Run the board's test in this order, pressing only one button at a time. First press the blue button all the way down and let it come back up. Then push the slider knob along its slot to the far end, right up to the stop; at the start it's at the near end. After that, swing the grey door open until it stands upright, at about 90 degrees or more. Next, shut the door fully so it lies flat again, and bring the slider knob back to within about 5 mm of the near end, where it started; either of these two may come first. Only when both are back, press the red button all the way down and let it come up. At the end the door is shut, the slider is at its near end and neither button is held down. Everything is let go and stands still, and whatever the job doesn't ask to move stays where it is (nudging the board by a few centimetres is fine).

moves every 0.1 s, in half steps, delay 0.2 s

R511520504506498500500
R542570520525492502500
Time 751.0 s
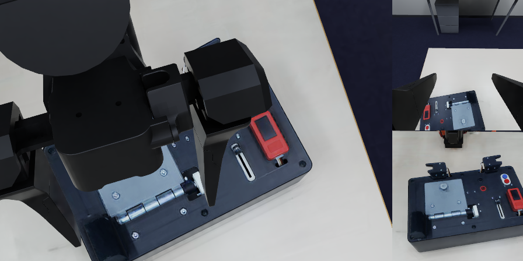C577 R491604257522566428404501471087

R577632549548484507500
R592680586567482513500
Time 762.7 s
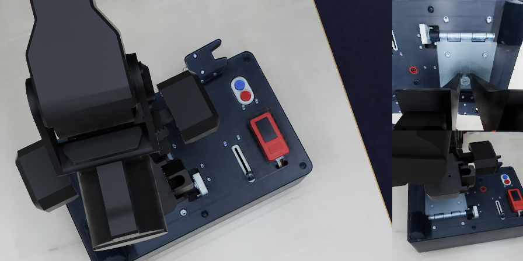C577 R482665278501600500410501456012

R505474491502500501500
R505474491
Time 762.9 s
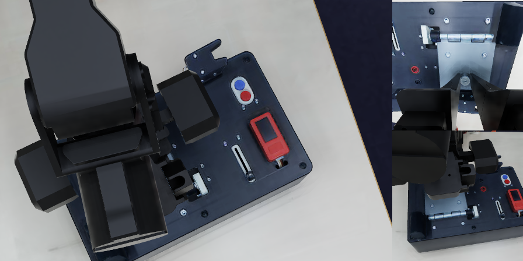C577 R482664278501600500410501456012

R506474489501500503500
R507474485501500503500
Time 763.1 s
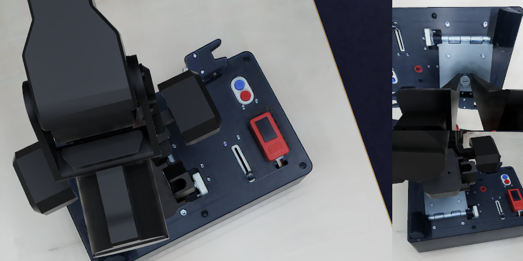C577 R482661277501600501410502456012

R507476483502500501500
R507478483502500501500
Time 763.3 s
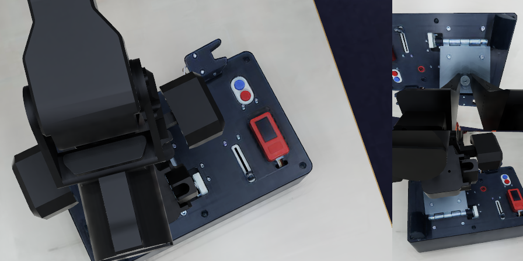C577 R483659276500600502410501456012

R508480482
R510482480504500501500
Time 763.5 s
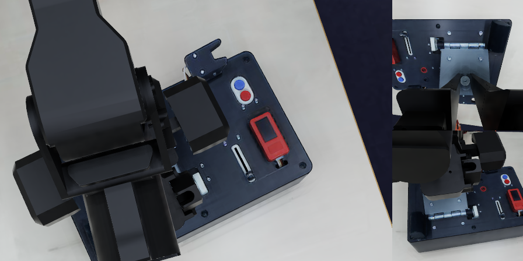C577 R483657274500600503410501456013

R511480478
R510486480
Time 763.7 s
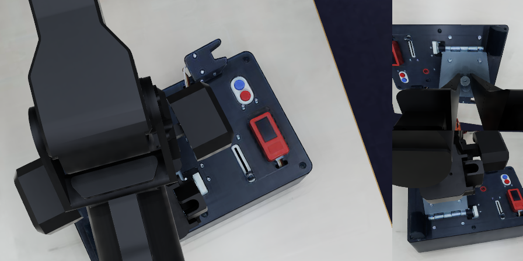C577 R484655272500600504410501456012

R508488482501500503500
R507492483
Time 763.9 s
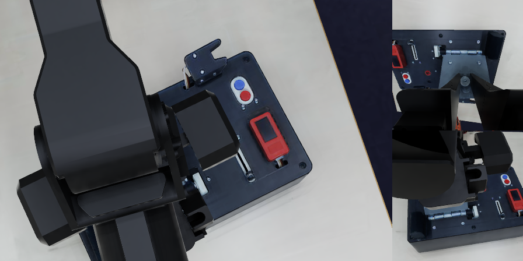C577 R485654270499600505410502456012

R507492485
R509494486
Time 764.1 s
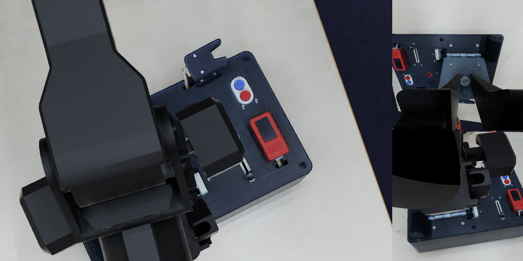C577 R486653269498600506410501456012

R507496485
R506496487
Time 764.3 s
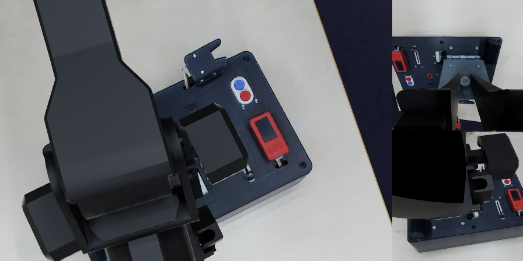C577 R487652268498600506410501456012

R506498489502500501500
R506498489
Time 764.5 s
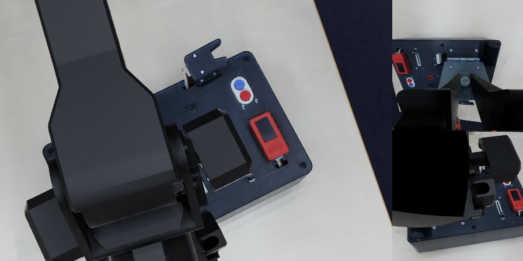C577 R487652266498600506410501456012

R504498489
R505498491
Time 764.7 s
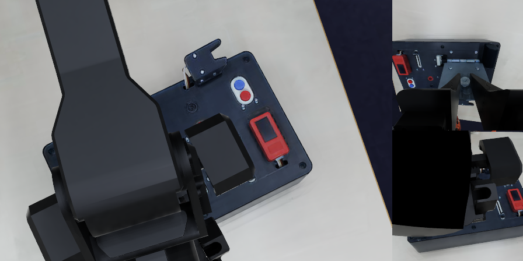C577 R488652265498600507410501456012

R505498491
R503498490
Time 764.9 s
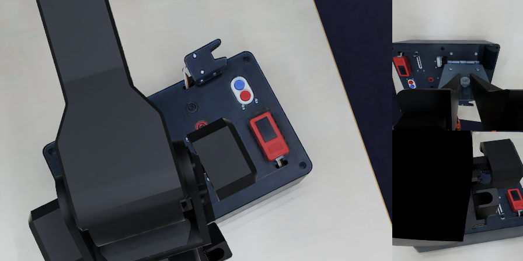C577 R488652264498600507410501456012

R505498491
R505500491
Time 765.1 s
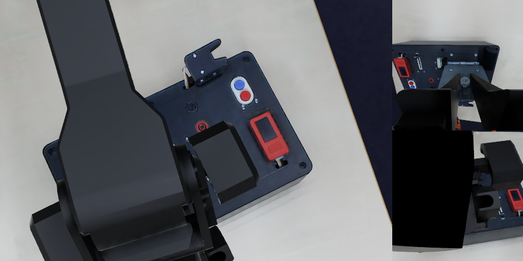C577 R489652264498600507410501456012

R503500490
R503500490502500501500
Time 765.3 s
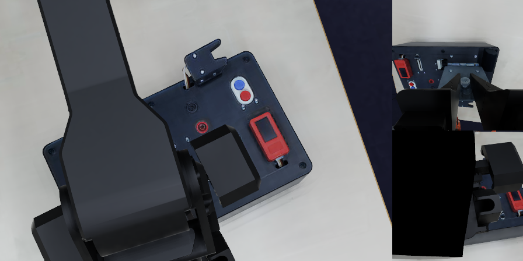C577 R489652263498600507410501456012

R505500491
R505502491
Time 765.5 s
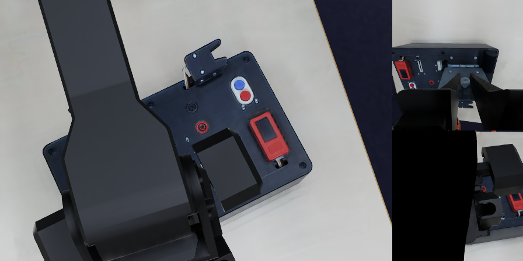C577 R489652262498600508410501456012

R504502493
R502500494
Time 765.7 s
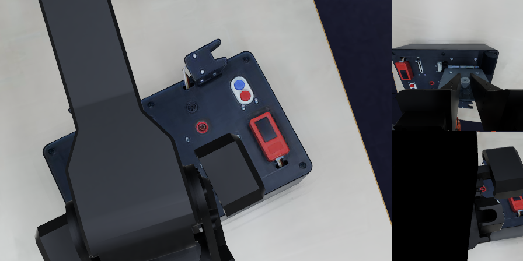C577 R490652261498600508410502456012

hold
hold
